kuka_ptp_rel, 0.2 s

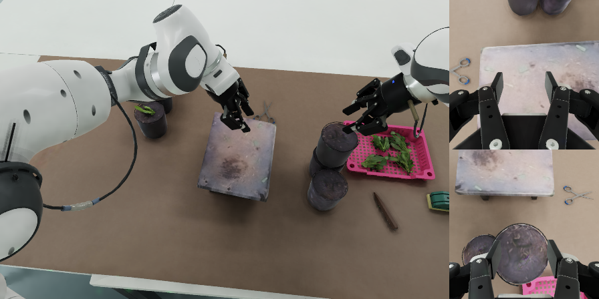R joints 7 -13 -3 -126 36 117 -94, 503 -244 246, 7 54 -84, 99 -12 1, 56. L joints -25 11 -9 -105 -34 124 84, 527 -1 188, -8 -51 -86, -99 13 1, 56. Camera -10 5 864, 54 6 -84, 9 -100 -1

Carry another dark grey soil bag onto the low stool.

R: PTP_REL {A1 -0.78, A2 -0.29, A3 -1.03, A4 -0.51, A5 -0.48, A6 -0.48, A7 -1.52}
R: GRIP(56.4)
L: PTP_REL {A1 -0.96, A2 0.65, A3 -0.37, A4 0.51, A5 0.17, A6 0.87, A7 -1.54}
L: GRIP(56.0)
